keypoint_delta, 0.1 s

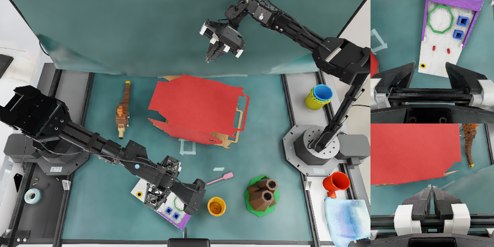R 79 674 564, -48 84 -26, -86 -39 33, 0. L -71 786 149, 0 100 8, -42 7 -91, 57. Camera 906, -1 91 42, 100 1 0

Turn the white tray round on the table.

R501500502500500502500500502 L490490499487496482514506481
